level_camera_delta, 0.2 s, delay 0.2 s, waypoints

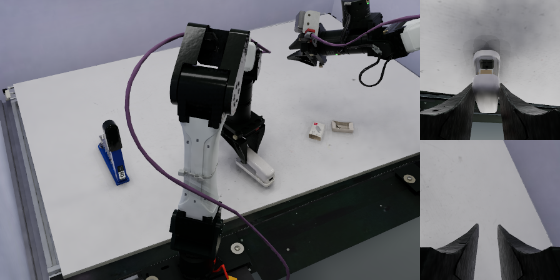R 206 577 964, -86 32 41, 15 -61 78, 25. L 86 705 730, 1 100 2, 76 -2 65, 28. Camera 755, 0 67 74, 100 0 0

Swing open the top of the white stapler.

R400520440557466500501 L430440540516517495472
